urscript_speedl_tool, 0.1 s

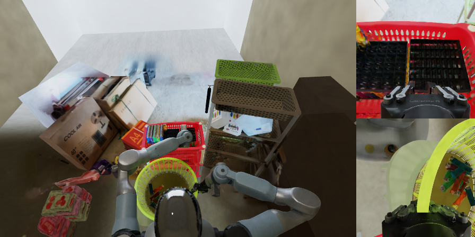R 56 1119 401, -52 85 -1, -85 -52 6, 16. L 12 1080 794, -1 83 56, 100 0 2, 25. Camera 1725, -2 73 69, 100 3 0

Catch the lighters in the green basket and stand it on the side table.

speedl(in_tool([-0.002, -0.004, 0.024, 0.00, 0.00, 0.00]), a=5) # right
rq_move(255) # right
speedl(in_tool([0.000, 0.000, 0.000, 0.00, 0.00, 0.00]), a=5) # left
rq_move(255) # left
